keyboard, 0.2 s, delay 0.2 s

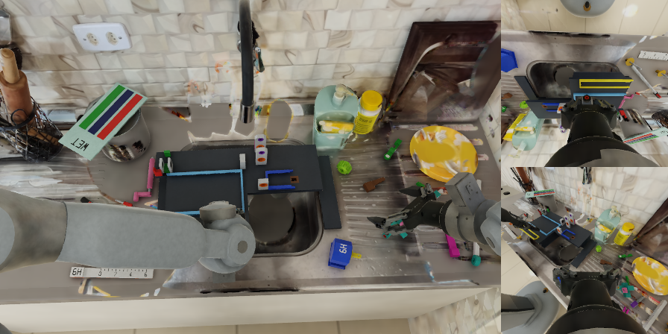R 293 791 341, -40 78 48, 78 1 63, 102. L -61 846 342, -4 86 51, -100 -1 -7, 26. Camera 952, 0 88 48, 100 0 0

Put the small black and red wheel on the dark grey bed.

L> f1 s1 x26
